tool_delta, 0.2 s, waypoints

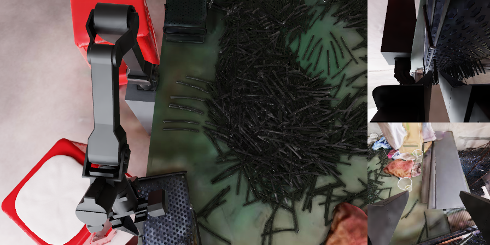R 169 480 -350, 75 66 -8, -10 -1 -99, 86. L -109 627 -108, 27 63 -73, 96 -14 24, 11. Camera 747, 0 97 26, 100 0 0

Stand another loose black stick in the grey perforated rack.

R500500500 L487507482500501499501
